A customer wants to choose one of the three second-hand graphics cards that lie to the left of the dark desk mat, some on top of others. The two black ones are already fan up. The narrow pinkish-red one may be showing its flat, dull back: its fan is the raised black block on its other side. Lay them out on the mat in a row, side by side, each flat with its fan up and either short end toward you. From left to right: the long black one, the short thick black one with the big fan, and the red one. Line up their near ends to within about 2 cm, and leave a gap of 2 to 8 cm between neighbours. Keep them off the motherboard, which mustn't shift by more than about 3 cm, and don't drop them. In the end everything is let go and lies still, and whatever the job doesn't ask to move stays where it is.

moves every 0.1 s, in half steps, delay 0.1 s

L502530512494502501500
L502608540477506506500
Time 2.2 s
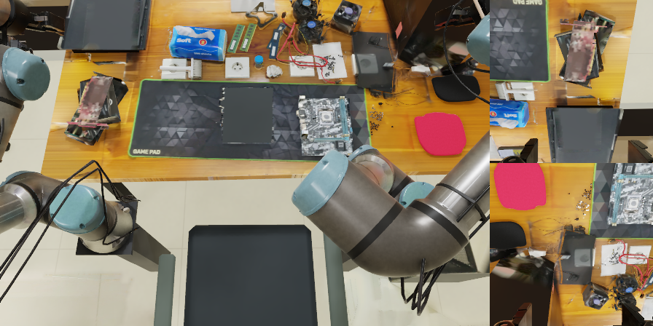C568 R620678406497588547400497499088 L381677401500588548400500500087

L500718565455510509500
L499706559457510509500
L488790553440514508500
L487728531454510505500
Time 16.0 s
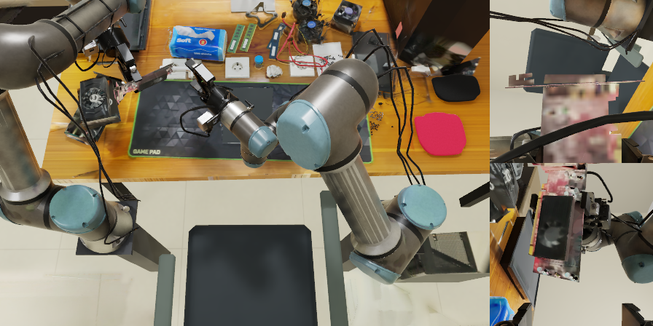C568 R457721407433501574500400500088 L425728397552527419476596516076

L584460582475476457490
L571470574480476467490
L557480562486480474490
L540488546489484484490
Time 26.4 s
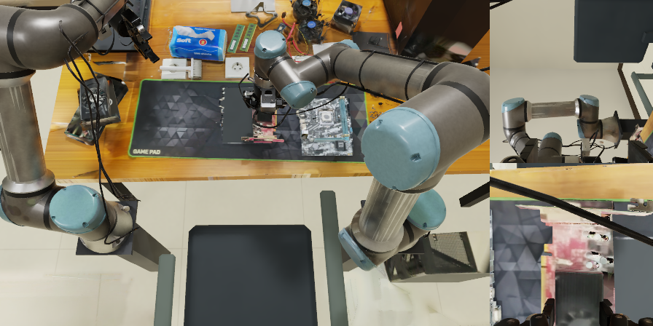C568 R513763397500600500400500501047 L436714415567500426500600499087

hold
R500504500
R498508500
R498516500500502500490
R498522500
R498532500
R500538500500504498490
R500544500
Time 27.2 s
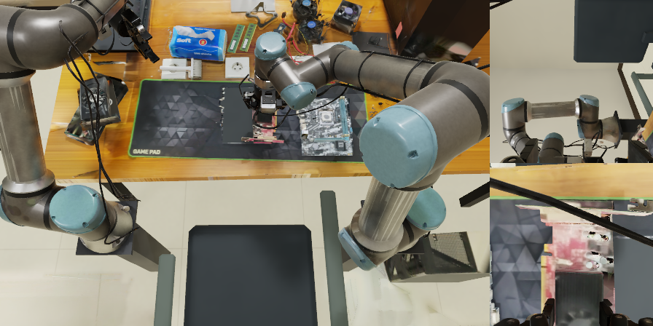C568 R513765397500600500400500502047 L436714415567500426500600499087

R500546500
R500548500500504500490
R498548498
R498544498
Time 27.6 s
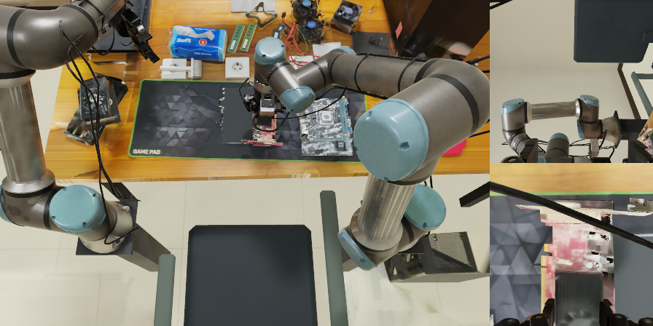C568 R513770398500600500400500503047 L436714415567500426500600499087

R498540498
R498534498
R500530498
R500526498
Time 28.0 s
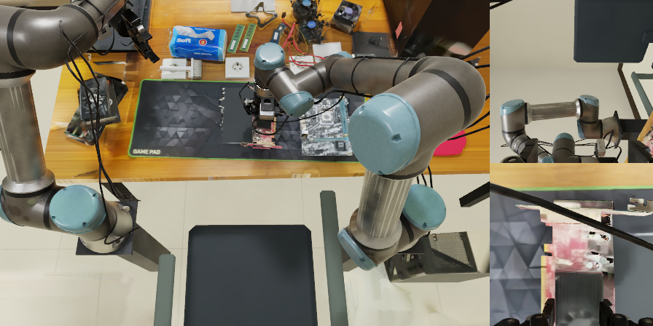C568 R513775397500600500400500504047 L436714415567500426500600499087

R500522500
R500518500
R500514500
R500510500500502500524
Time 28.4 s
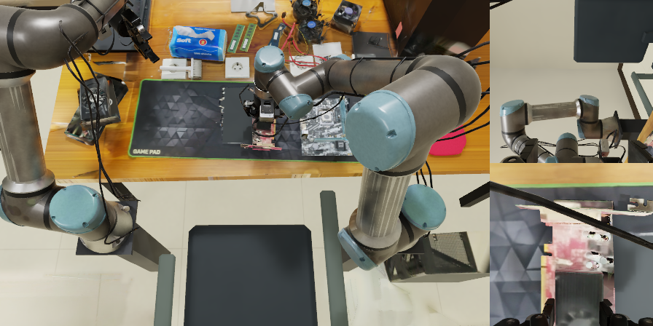C568 R513777397500600500400500504047 L436714415567500426500600499087

R500508500500502500524
R500506500500502500524
R498504500500500500524
R500500498500500498519
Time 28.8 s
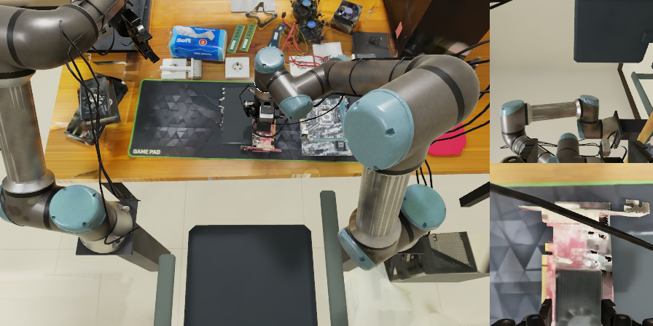C568 R513778397500600500400500505059 L436714415567500426500600499087

R500496498
R500486498
R498478500
R498468500
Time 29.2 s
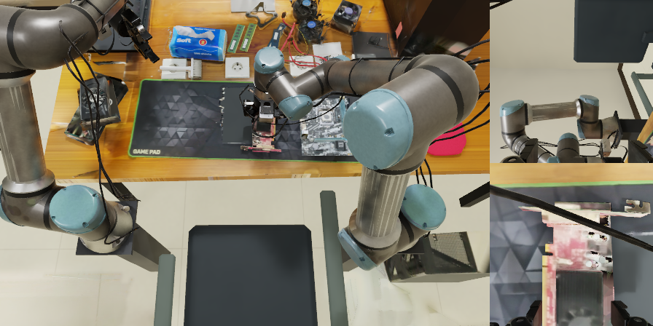C568 R513778397500600500400500505070 L436714415567500426500600499087

R498460500
R498454500
R498452500
R498450500500500502518
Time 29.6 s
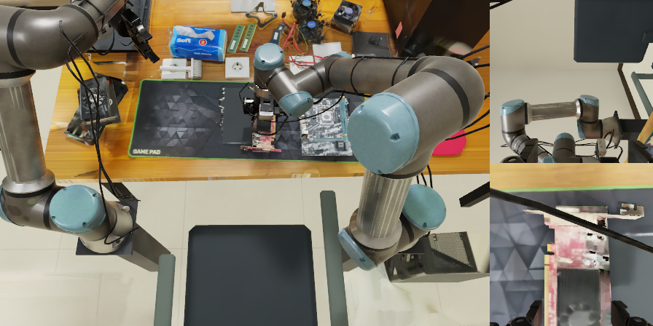C568 R513774397501600500400501505070 L436714415567500426500600499087

R498450500500500502518
R498448500500500502518
R498448502500500500518
R500448502500500500505
